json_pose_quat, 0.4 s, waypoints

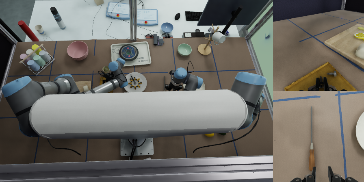R 352 -302 142, 0 0 -100, -9 -100 0, 30. L 412 268 27, -63 52 -58, 64 77 0, 12. Camera -165 23 1438, 37 -2 -93, -4 -100 1
{"right": {"position": [0.352, -0.302, 0.142], "rotation": [0.000, -0.999, 0.047, -0.001], "gripper": 0.030}, "left": {"position": [0.412, 0.268, 0.027], "rotation": [0.429, -0.300, -0.838, -0.156], "gripper": 0.012}}

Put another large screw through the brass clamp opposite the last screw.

{"right": {"position": [0.352, -0.302, 0.141]}, "left": {"position": [0.448, 0.174, 0.170], "rotation": [0.359, -0.509, -0.778, -0.081], "gripper": 0.000}}
